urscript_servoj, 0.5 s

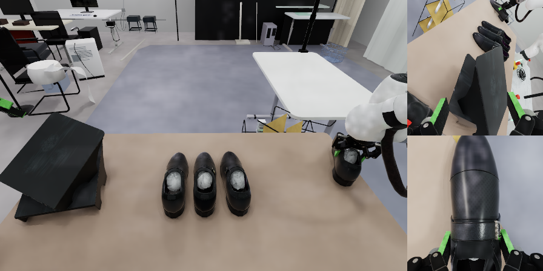R joints 32 3 -43 -135 -2 149 21, 540 -531 51, 18 -10 -98, -47 -88 0, 74. L joints 41 40 -3 -59 -49 60 71, 580 598 240, -6 -89 -46, -61 -34 72, 88. Camera -5 26 597, 78 -2 -62, -3 -100 1
servoj([0.5512, 0.0460, -0.7567, -2.3632, -0.0387, 2.6038, 0.3651]) # right
rq_move(41) # right
servoj([0.7143, 0.6981, -0.0529, -1.0381, -0.8467, 1.0545, 1.2335]) # left
rq_move(0) # left

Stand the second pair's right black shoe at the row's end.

servoj([0.5494, -0.0828, -0.7482, -2.3086, -0.1686, 2.4481, 0.4514]) # right
rq_move(156) # right
